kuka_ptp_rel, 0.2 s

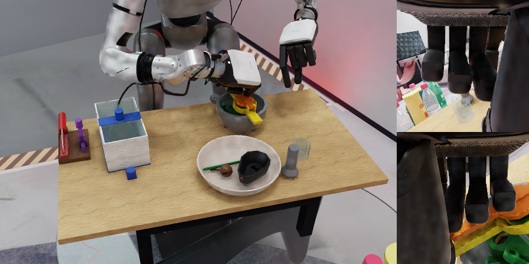R joints -60 -39 39 -19 -23 -23 53, 29 79 278, -68 1 -73, -2 100 3, 21, tips 5 94 210, -10 161 199, -14 78 131, -32 79 122, -51 87 115. L joints 28 56 -2 0 74 5 81, 82 235 277, 18 -24 -95, -59 75 -30, 48, tips -54 -85 193, -71 -183 185, -50 -79 119, -66 -78 108, -83 -83 96. Camera 949 -281 874, -76 22 -62, 28 96 0

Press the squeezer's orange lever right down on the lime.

R: PTP_REL {A1 -1.41, A2 -0.03, A3 -0.84, A4 -3.33, A5 1.30, A6 3.06, A7 2.71}
R: GRIP(13.3)
L: GRIP(54.4)
